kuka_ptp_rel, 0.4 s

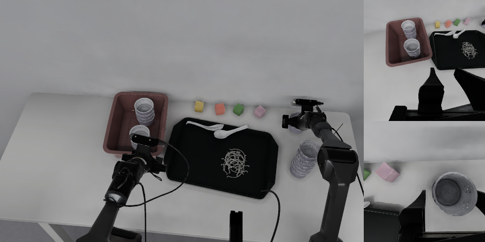R joints -2 130 -93 -1 26 1, 554 -316 37, 52 -1 -85, -3 -100 0, 99. L joints -9 54 -37 -5 36 7, 256 243 207, 64 -16 -75, -24 -97 0, 50. Camera -322 98 1237, 58 4 -81, 7 -100 0

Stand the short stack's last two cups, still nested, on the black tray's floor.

R: PTP_REL {A1 0.13, A2 0.19, A3 -0.49, A4 -0.79, A5 0.68, A6 0.95}
R: GRIP(89.5)
L: GRIP(50.2)
